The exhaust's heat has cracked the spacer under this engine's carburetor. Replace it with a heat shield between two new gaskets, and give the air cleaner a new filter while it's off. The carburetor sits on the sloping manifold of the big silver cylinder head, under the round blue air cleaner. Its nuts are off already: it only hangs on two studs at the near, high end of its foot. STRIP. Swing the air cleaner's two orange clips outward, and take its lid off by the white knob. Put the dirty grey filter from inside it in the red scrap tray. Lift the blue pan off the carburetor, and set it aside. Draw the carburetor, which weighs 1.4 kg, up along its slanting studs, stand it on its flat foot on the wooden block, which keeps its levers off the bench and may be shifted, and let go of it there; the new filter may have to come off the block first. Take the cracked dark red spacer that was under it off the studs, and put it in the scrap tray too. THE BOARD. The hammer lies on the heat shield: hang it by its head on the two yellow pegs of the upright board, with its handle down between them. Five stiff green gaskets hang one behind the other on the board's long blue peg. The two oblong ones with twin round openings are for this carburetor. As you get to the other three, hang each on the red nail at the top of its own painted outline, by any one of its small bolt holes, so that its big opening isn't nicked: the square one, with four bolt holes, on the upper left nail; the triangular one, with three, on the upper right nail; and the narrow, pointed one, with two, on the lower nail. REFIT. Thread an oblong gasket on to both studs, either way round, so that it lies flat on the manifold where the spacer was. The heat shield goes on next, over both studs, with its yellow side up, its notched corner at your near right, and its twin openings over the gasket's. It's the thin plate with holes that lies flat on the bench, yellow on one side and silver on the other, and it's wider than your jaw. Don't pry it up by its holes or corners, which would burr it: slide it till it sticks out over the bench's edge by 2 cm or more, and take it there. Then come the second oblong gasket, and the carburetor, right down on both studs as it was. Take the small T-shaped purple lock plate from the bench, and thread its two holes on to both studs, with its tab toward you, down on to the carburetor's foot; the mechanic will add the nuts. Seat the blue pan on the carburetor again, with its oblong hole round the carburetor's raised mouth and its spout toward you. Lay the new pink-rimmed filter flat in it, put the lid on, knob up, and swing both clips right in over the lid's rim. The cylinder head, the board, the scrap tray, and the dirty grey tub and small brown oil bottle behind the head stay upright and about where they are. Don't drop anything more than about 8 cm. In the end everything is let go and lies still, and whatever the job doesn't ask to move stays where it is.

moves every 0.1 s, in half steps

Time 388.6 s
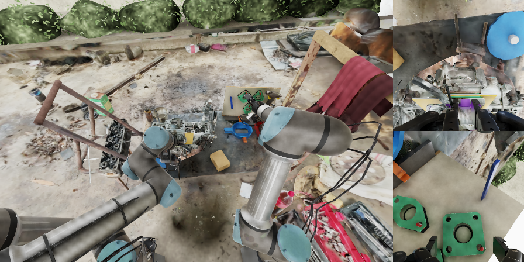C550 R579676459478532592435425511079 L468675374503585552400502503020

L498494476
L499492474
L499492474
L498494478
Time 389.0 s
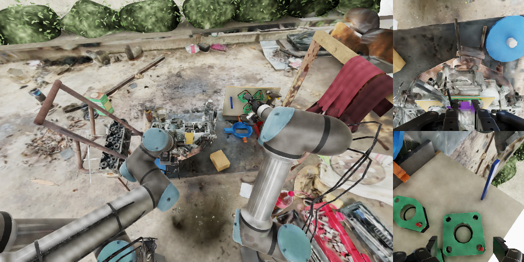C550 R579676459478532592435425511079 L468674371503585552400502503020

L498494478
L498494480
L498494482
L498496482
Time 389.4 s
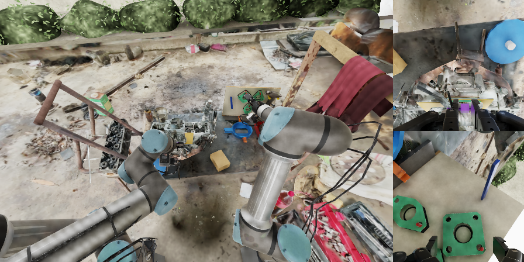C550 R579676459478532592435425511079 L468673368503585552400502503020

L498496484
L498498484
L499498486
L499498488
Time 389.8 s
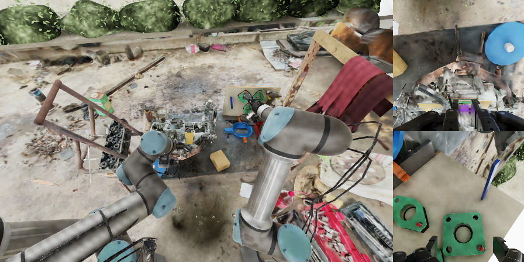C550 R579676459478532592435425511079 L468672367503585552400502503020

L499498488
L499500492
L499500492
L499500492
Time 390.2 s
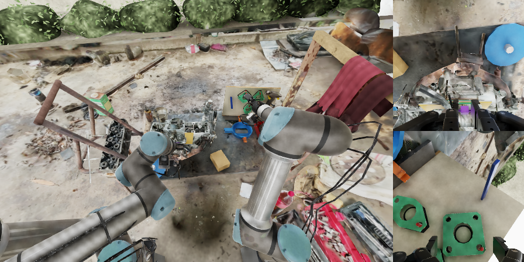C550 R579676459478532592435425511079 L468672366503585552400502503020

L499500492
L499500492
L499500492
L497500492
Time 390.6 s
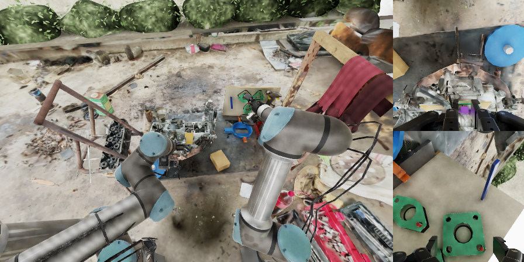C550 R579676459478532592435425511079 L468672365503585552400502503020

L497498492
L497498492
L499498492
L499500492
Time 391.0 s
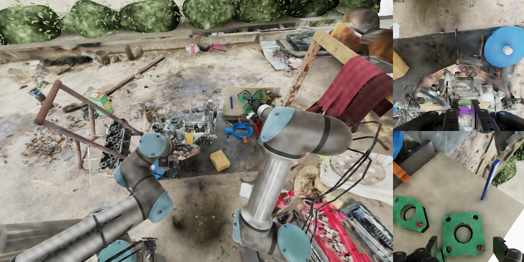C550 R579676459478532592435425511079 L468671364503585552400502503020

L499500494
L498502496
L498502496
hold
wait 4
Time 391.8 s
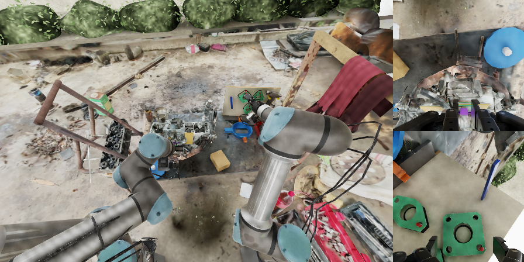C550 R579676459478532592435425511079 L468671363503586552400502503020

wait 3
L492508501496500502500
L472530503487504509500
L437562504474510518500
L401594503457516524500
L370622495443522525500
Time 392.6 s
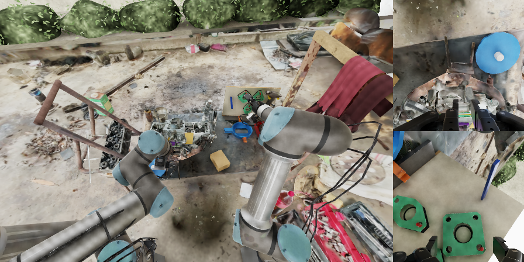C550 R579676459478532592435425511079 L462678363499590543400496507020

L349638483434526520500
L340642472429528511500
L347632461432528501500
L367612459440524494500
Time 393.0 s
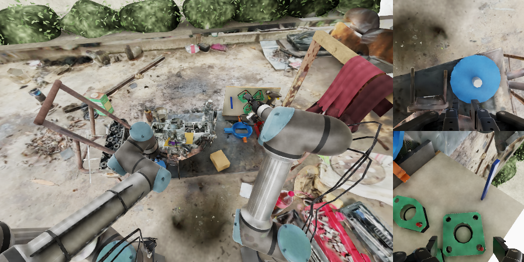C550 R579676459478532592435425511079 L443694360496599517402492520020

L399584464455518492500
L434554476469510491500
L461530484482506494500
L481516492490502495500
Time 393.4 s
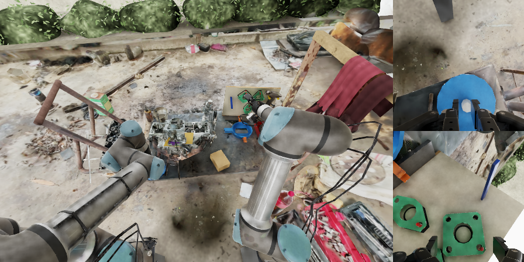C550 R579676459478532592435425511079 L434702357499600502403499526020

L490506497
L496502500
hold
hold
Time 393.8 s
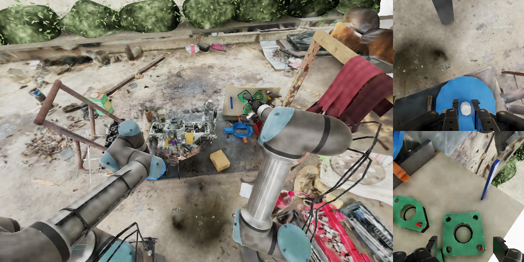C550 R579676459478532592435425511079 L433703356500600500404500526020

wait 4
R500504500498498498500
R498516500493496491500
R494532497484494480500
R491550493475490467500
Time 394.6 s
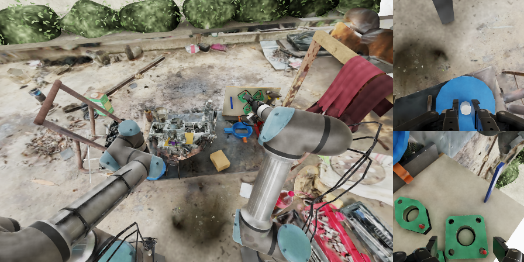C550 R579678459478536591432427512079 L433703357501600500403501526020

R483566484466484455500
R479582472457476446500
R472594457452468439500
R470598441448462437500
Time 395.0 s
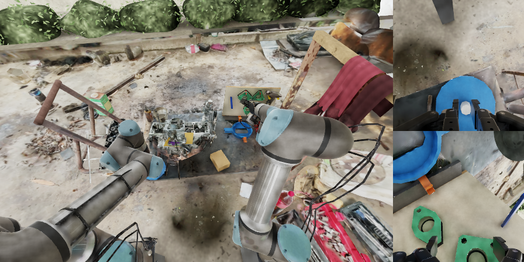C550 R576687457480555581418446516079 L433703357501600500403500526020

R467594428448456439500
R469584423451456445500
R473570425458458454500
R480550440469466465500
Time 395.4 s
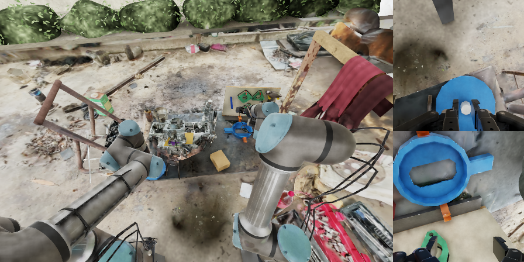C550 R573698448482574565405469509079 L433703357501600500403500526020

R486532458480476478500
R492518475487486487500
R495508485493492493500
R497504492
